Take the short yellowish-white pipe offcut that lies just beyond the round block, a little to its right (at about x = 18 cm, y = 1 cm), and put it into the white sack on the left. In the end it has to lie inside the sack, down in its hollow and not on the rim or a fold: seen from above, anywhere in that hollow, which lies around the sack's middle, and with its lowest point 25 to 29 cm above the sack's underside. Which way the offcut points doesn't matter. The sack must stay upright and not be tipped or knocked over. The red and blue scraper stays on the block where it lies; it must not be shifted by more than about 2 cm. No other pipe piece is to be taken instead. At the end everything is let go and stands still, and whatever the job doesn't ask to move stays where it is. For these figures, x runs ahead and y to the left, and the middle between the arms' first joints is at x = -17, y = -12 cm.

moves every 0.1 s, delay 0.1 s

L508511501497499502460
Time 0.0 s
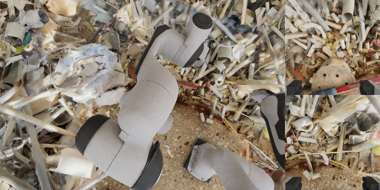C580 R645686272501600499585498448078e585600174 L548686332498600501585502448078e489598237

L516521503494497503460
L523530505492496504475
L524529507492497504500
L520525504493497503512
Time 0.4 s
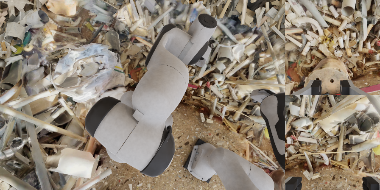C580 R645686272501600499585498448078e585600174 L555696333492599490587502451040e497595248

L520525503493497503500
L520528503493497503500
L519528503493497503500
L520529503493497503500
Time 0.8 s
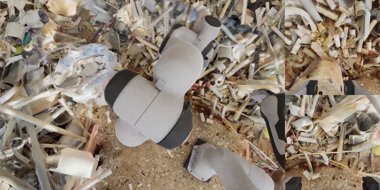C580 R645686272501600499585498448078e585600174 L562708334488597480589501455035e507593264

L518529502493497503500
L518529501493497503500
L517530501493497502500
L515530499493497502500
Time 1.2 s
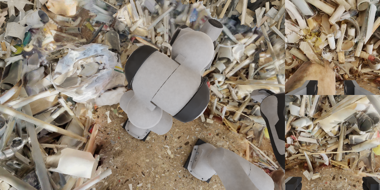C580 R645686272501600499585498448078e585600174 L569720334485594470591501458035e517595278

L514530498494497502500
L511530497495498502500
L509526496496498501500
L506522496497498501500
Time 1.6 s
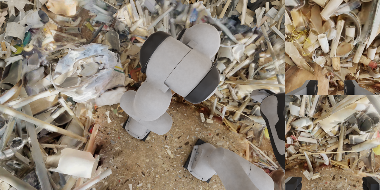C580 R645686272501600499585498448078e585600174 L573732332483591462592501461035e525599288

L505517497498499501500
L504511498
L503509498499500500500
L501509498
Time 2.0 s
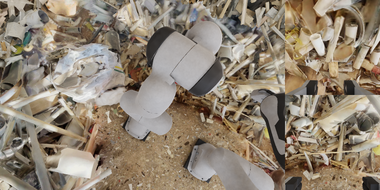C580 R645686272501600499585498448078e585600174 L574737331483590460592501462035e529602293

L500509497499499500500
L501508497
L501507497
L501508497499500500500
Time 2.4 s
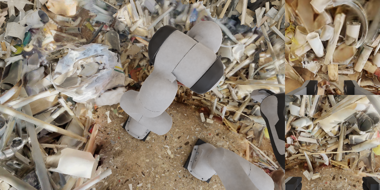C580 R645686272501600499585498448078e585600174 L574741329483589459593501463035e530603295

L500508497
L500505499
L501501501
hold
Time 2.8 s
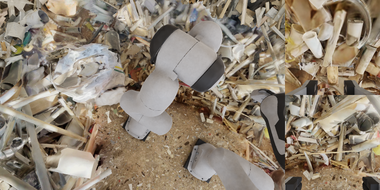C580 R645686272501600499585498448078e585600174 L574742329482589458593501463035e531604296

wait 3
L499510495
L498517492
L498519491
L498515494
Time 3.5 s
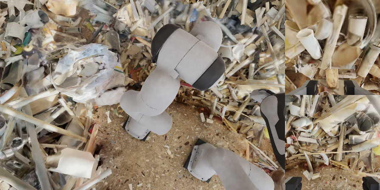C580 R645686272501600499585498448078e585600174 L573748326483589458593500463035e532605297

L499510496
L498510495
L499510495
L499506497
